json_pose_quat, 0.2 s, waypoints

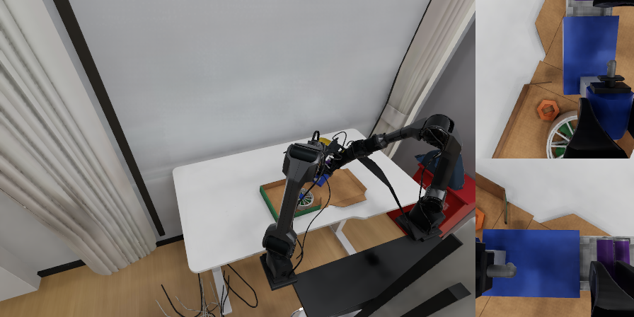R 356 -134 128, 51 3 -86, 47 -84 25, 13. L 311 -28 147, 19 -37 -91, -88 -47 0, 34. Camera -323 530 961, 70 -20 -69, -28 -96 -1
{"right": {"position": [0.356, -0.134, 0.128], "rotation": [0.059, 0.925, 0.273, 0.257], "gripper": 0.013}, "left": {"position": [0.311, -0.028, 0.147], "rotation": [0.112, 0.838, -0.502, 0.183], "gripper": 0.034}}

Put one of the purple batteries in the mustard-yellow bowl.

{"right": {"position": [0.350, -0.137, 0.129], "rotation": [0.067, 0.926, 0.274, 0.250], "gripper": 0.000}, "left": {"rotation": [0.113, 0.837, -0.502, 0.183], "gripper": 0.020}}
